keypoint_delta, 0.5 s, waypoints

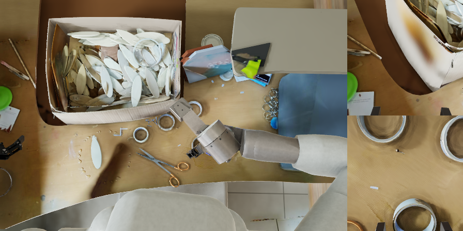R 82 1048 153, -9 99 10, 78 1 63, 64. L -447 937 167, 32 58 75, 92 1 -40, 70. Camera 1080, 0 97 23, 100 0 0

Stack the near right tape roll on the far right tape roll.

R500512502520499516483499487
